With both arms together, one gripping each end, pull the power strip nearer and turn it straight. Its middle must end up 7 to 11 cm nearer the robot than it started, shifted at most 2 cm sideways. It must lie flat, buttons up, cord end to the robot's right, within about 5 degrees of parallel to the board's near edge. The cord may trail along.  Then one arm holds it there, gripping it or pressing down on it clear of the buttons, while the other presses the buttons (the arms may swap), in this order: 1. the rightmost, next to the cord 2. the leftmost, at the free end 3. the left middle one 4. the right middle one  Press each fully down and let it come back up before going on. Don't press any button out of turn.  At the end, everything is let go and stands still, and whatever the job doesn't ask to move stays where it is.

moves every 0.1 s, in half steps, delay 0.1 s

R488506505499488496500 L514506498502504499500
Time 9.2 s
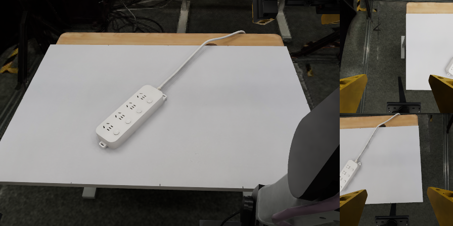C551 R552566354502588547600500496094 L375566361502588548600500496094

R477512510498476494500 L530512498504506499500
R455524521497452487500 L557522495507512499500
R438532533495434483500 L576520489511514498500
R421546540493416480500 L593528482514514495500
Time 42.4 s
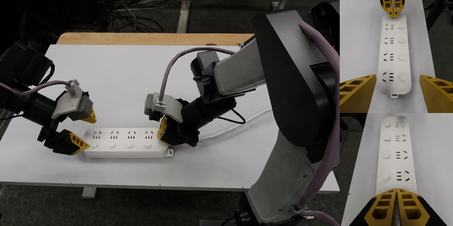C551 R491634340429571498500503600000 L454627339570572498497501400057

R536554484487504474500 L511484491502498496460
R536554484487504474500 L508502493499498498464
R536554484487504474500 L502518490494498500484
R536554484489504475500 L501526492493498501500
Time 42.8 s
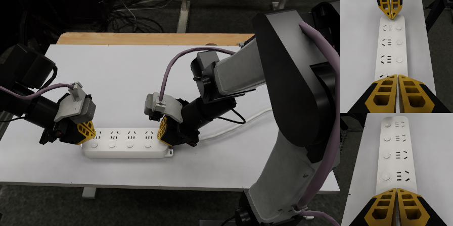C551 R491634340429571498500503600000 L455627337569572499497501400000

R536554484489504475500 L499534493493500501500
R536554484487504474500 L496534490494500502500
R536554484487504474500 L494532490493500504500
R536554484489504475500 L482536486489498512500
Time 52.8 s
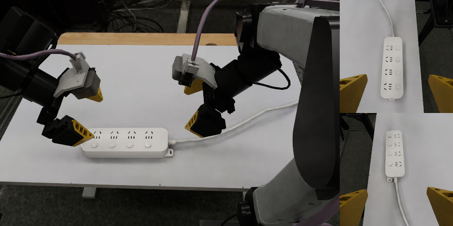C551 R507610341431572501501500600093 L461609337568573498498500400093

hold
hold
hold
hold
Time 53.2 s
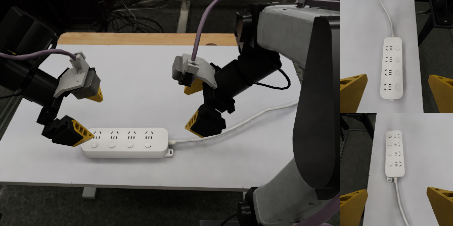C551 R507610341431572501501500600093 L461609337568573498498499400093

hold
hold
hold
hold
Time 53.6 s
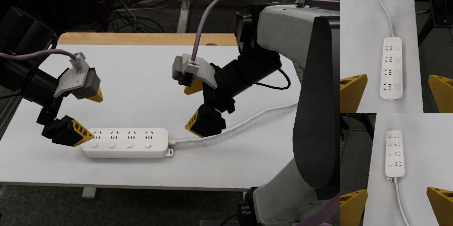C551 R507610341431572501501500600093 L461609336568573498498499400093

hold
hold
hold
hold
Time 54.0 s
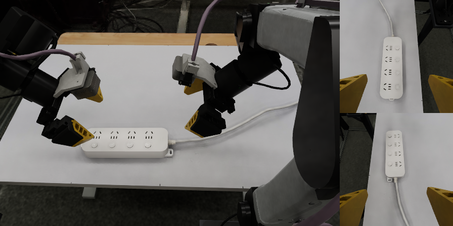C551 R507610341431572501501500600093 L461609336568573498498499400093

done
